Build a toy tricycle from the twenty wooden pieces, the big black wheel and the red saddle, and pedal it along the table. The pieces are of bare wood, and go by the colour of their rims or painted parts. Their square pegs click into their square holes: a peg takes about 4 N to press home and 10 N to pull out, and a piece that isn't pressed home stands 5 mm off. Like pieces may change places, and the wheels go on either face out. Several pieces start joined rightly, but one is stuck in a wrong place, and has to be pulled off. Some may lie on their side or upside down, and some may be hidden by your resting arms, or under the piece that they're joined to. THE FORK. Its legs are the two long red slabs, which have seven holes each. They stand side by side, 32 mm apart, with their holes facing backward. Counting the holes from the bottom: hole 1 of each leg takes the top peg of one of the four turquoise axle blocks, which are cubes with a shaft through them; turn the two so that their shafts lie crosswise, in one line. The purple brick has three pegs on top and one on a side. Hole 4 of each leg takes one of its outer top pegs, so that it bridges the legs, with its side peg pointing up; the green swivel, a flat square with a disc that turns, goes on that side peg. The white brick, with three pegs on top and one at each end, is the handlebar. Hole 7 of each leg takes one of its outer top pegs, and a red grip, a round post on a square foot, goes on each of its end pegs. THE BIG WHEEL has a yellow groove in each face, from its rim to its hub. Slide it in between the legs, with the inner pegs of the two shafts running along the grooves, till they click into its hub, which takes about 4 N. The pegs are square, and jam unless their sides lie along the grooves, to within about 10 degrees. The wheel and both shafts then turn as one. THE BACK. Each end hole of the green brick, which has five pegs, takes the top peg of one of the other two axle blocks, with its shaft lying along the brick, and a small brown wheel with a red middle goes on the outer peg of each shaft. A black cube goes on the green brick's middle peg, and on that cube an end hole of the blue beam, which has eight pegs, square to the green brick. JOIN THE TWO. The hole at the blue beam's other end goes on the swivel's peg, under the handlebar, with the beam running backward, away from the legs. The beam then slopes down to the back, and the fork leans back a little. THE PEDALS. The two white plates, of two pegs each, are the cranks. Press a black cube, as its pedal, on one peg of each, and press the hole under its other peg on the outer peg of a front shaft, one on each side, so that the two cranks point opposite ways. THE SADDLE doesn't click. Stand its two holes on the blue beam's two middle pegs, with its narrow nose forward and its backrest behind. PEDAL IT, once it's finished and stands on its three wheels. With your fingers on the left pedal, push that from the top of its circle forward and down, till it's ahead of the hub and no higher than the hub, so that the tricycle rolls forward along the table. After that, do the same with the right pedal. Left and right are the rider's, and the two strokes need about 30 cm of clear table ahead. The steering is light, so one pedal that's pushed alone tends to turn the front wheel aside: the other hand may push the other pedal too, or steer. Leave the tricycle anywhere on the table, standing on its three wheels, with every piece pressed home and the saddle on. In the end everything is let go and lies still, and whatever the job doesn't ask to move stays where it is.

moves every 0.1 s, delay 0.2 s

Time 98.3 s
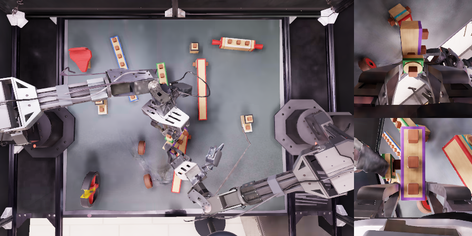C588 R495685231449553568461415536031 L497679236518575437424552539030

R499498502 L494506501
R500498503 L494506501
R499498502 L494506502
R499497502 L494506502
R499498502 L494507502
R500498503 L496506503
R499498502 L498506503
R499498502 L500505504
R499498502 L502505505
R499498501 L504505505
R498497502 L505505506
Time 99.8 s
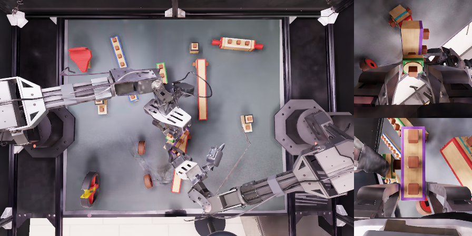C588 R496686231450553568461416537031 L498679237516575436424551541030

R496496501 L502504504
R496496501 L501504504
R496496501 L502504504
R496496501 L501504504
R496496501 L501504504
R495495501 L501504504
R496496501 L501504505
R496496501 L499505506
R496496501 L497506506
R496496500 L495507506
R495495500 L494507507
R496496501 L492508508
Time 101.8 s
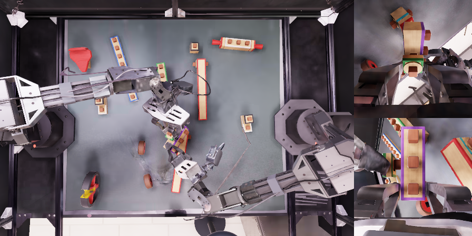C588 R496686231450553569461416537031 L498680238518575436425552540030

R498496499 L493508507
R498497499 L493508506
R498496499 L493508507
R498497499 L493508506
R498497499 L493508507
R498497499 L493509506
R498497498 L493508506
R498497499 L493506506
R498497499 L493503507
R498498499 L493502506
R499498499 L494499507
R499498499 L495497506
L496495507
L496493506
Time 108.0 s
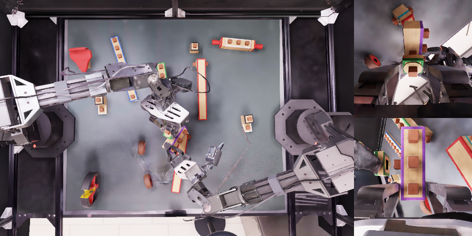C588 R495684232449552569462415536031 L496676239516576437424550541030

hold
L501501500
L501503499
L502505498
L502507497
L502508495
L501511494
L501511493
L500513491
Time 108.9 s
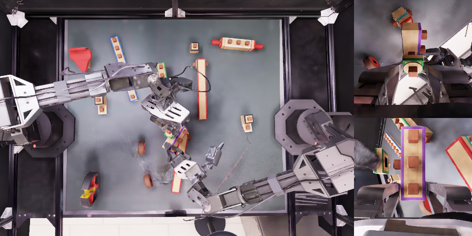C588 R495684232449552569462415536031 L497676240518576437424551540030

L499514491498501502490
L499515490498502502490
L498516490499502503490
L498516490499502503490
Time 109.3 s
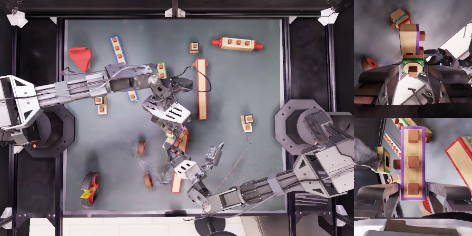C588 R495684232449552569462415536031 L498676239519576437424552539030

L498514491499502503490
L498513492499502502490
L497511493
L497511494
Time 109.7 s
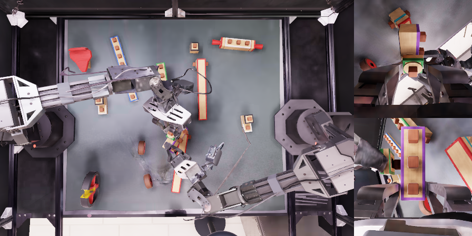C588 R495684232449552569462415536031 L498677238519575437424552539030

L497511494499501503490
L497510493499501503490
L497510494
L497510493499502502490
L497510494
L497510494
L497510494
L497510494
L497510493499501503490
L497510494499501503490
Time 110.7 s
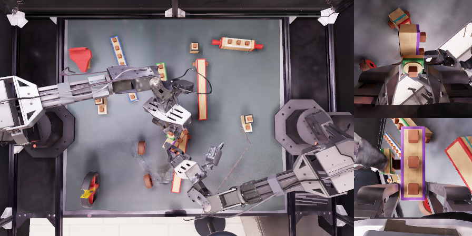C588 R495685232449552569462415536031 L499678238519575437424552539030

L497508495
L497508496
L497508496
L497508496
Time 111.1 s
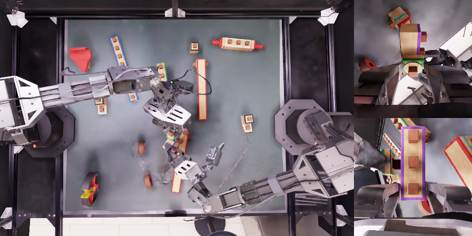C588 R495685231449552568461415536031 L498678238518575436424552539030

R499498501 L498508496
L498507496
R499498501 L498507496
R499498501 L497507496
R499498501 L496508496
R499498501 L496508496
R499497502 L495509496
R499497502 L495508496
R499497502 L494508496
R499496502 L493509497
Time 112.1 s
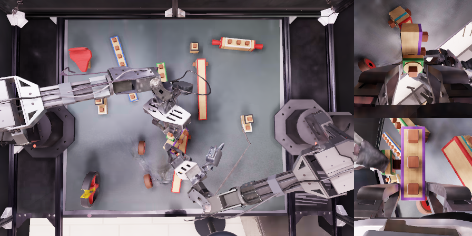C588 R496685231449553568461415536031 L498679237519574436423552538030

R499497502 L493509496
R499497503 L495507497
R500498501 L495505497
R500498501 L495504497
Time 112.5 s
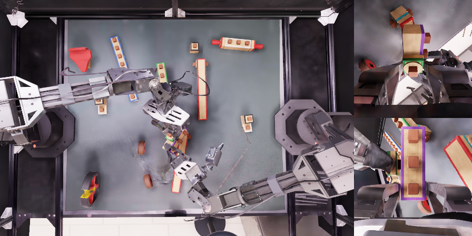C588 R495685231449552568461415535031 L498680237519574436423552538030

R500498502 L495505497
R500498502 L495505497
R500498501 L495504497
L495504498
L495504498
R501499502 L495504498
R500498502 L498504498
R499497502 L501504498
R499497502 L503504498
R499496502 L504504498
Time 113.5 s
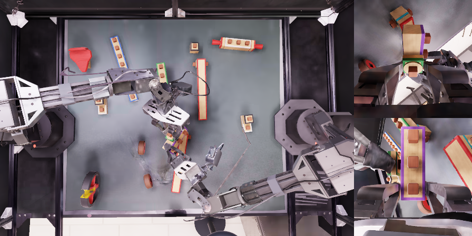C588 R495685231449552568461415536031 L498680237519574436423552538030

R497495502 L503506497
R496494502 L502506496
R495491502 L502507495
R494489504 L503508495
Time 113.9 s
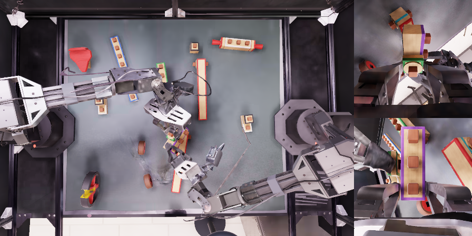C588 R496685231450553569461416536031 L499680237518575436424552539030

R493488504 L503509495
R493487505 L503510494
R491485505 L503510494
R490483506501500503490 L503511494
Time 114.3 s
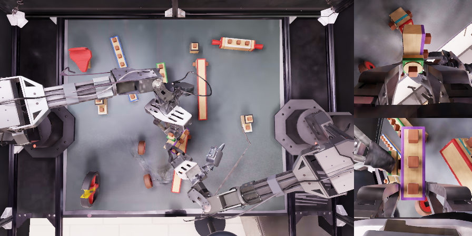C588 R496686231451554569459416537031 L499681237518574436424552539030

R500500500500500500490 L500500500500500500490
L500500500
R499499501
R498498501
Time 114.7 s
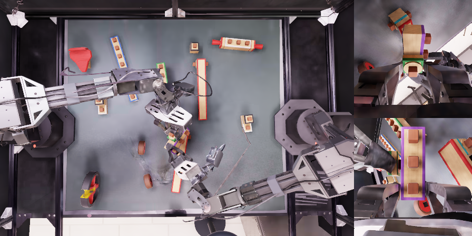C588 R497686231452555568459417538031 L499681237518574436424552539030

R499498501 L501504499
R499499501 L503506498
R498498501 L502507498
R498498501 L504509497
R498498501 L505511496
R498498501 L504511496
R497496502 L503510496501500500490
R496496502 L503509497503499500490
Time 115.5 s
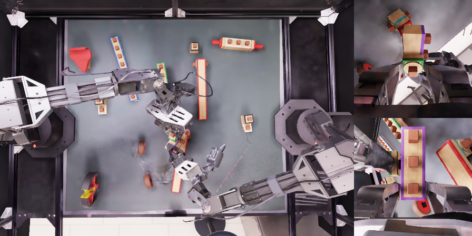C588 R497687231453556568459418539031 L500682237518574435424553538030

R495495502 L502509496505498501490
R494494502 L501508497506497502490
R494494502502498502490 L501507496505496500490
R494494502 L501507497504496498490
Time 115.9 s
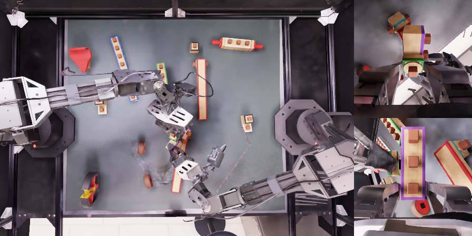C588 R498687231454556568458418539031 L500683237519575437425553539030

R494494502502498502490 L501507497502497497490
R494494502 L501506497500498497490
R494494501502498502490 L501506497497500499490
R494494502 L500506497496503502490
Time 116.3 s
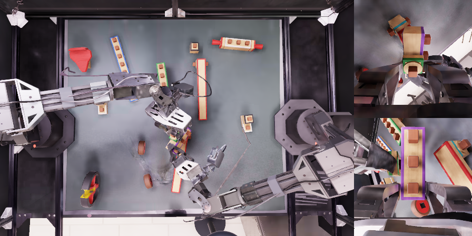C588 R498687231454557568458418539031 L501683237524577441425553539030

R493494503 L500506498495504505490
R494494504 L499506497495506507490
R494495502 L499505498496506507490
R495496502 L499505498497505508490
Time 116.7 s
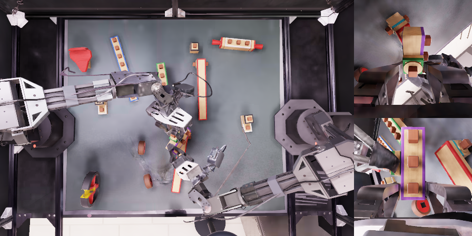C588 R498687230453556569458418539031 L501683236523575437425554537030

R494495502 L499504498499502504490
R495496502 L500505499500499500490
R495496502 L500505498502498499490
R494495502 L500505498503498499490
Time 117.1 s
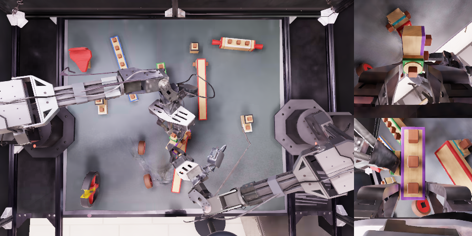C588 R498687230453556569459418539031 L501683236515573433424552539030

R494495502 L500504499503498500490
R494495502 L499505498
R494495502 L499505498
R494495502 L499505498
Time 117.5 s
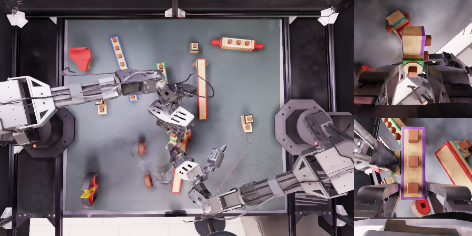C588 R498687231453556569458418539031 L501683236518573435424553539030

R494495502 L499505498
R494495502 L499505498
R494496502 L500505498
R495496502 L500505498
R495496502 L500505498
R495496502 L500505498
R495496502 L499503500
R495496502 L498501501
R495496503 L498498503
R495497501 L499499503
R496497501 L499498504
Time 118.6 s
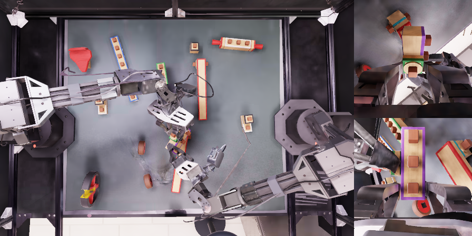C588 R497687231453555569458417538031 L500683237518574435424552539030

R497497499 L499496505
R498498499 L498494506
R498498498 L499495505
R499499497 L499494505
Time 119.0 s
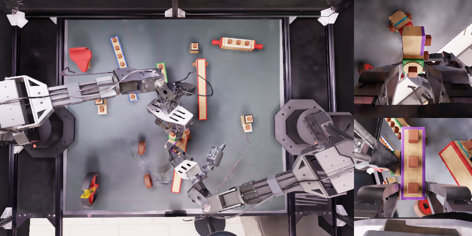C588 R497686232453554569459417537031 L500682237517574435424552539030

R500500496 L499492507
R500500496 L499490508
R500501496 L500491508
R501501497 L500490508
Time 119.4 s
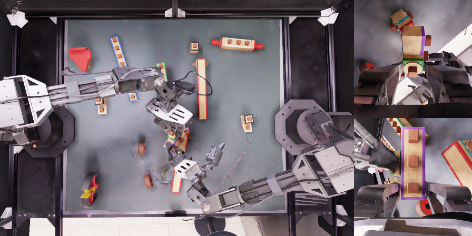C588 R496685232452554569459416537031 L499682238517574435424551539030

R502502497 L500488510
R502503496 L500486512
R502503495 L500487511
R503504495 L501488509
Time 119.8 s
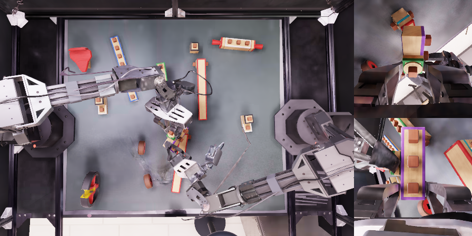C588 R496685233452553569460416536031 L499681238515574435423551540030

R504505494 L501489509
R504505494 L502489509501498498490
R504505494 L502489509501498497490
R504505494 L502489509501498497490
R504505495 L502489509501498498490
R504505495 L501490509
R504505494 L502490509
R504505495 L502490509
R504505495 L502489509501498497490
R504506495 L502489509501498497490
R503505495 L502490509
R503505495 L501490509
R503504495 L501490509
R503504495 L501490509
R503504495 L501490509
R503504495 L501490509
R503505495 L501491509
R503506495 L501492508
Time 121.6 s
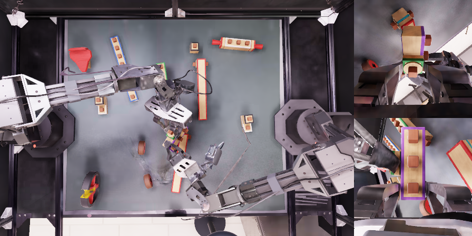C588 R495684233451553569460416537031 L498680239515574435423551540030

R503506496 L501492509
R503506495 L501492508
R503506495 L501495506500498499518
R503506495 L500497505500498499518
R503506495 L500499503501498499515
R500504502 L499503497
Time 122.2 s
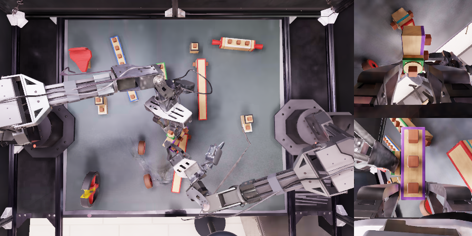C588 R496684232451554569460416537031 L498679239516574435424551539038

R499503507 L499503494
R498501507 L499502494
R498501507 L499501494
R498501507 L499501494
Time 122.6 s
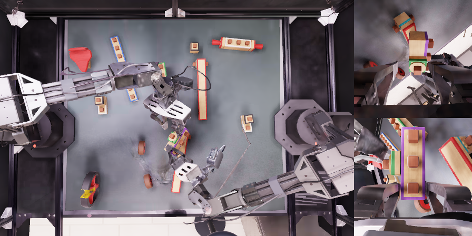C588 R497685230451555568459417537031 L498680241518575436423551538047

R498501507 L499501495
R498501507 L499500494
R499500506 L499500494
R499500505 L500500495
R500501502 L500500495
L500500495
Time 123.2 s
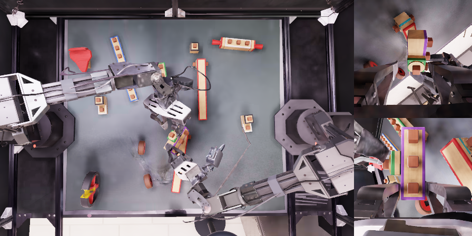C588 R496685231451554568459417537031 L498680241518575436423551538047

L500500494
L500500495
L499500495
L499500497
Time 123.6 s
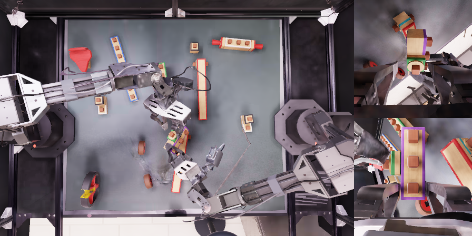C588 R496685231451554568459417537031 L498680240518575436423551538047

L500500497
L500500497
L500500497
L500500497
L500500497
L500500497
L500500497
L500500497
L500500498
L500500498
hold
R501499500498501500490 L499497501
R503499499496502500490 L499493503
R508499498492506500490 L497484512500501499507
R511498496488508501490 L496475521500500499507
R513495496486510502490 L490469525502502498500
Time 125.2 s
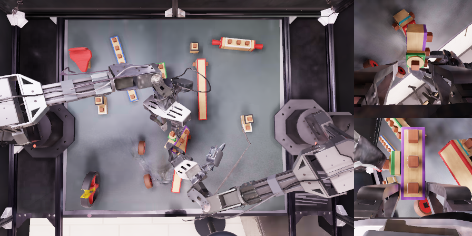C588 R497687231453556568459418540031 L497679240516575436423551540048

R512492495485511503490 L484468526504503498500
R513493495485511502490 L474474517508508497500
R513493494485511502490 L467478509511512496500
R508492495489508502490 L475487505509510498500
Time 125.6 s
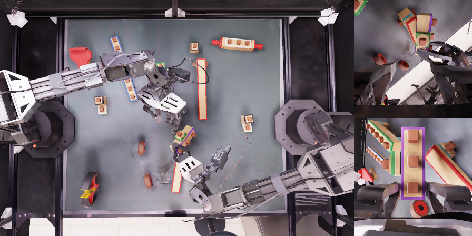C588 R502688230461566565464425555031 L493670246514577437426550544053

R508493496490508502490 L472492502509510499500
R510494495488510502490 L466494498510513499500
R507492496490508503490 L473495497508511498500
R508492496490509503490 L471494496509512498500
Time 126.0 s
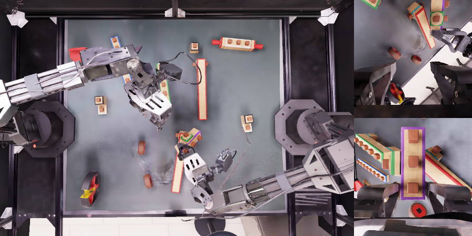C588 R506688229468574560471432568031 L483665248510583445434546559053

R510493495488510502490 L466495497511514499500
R509494496490508502490 L473495498508511499500
R509495496490509502490 L472496497509511499500
R511496495489511502490 L467496499511513499500
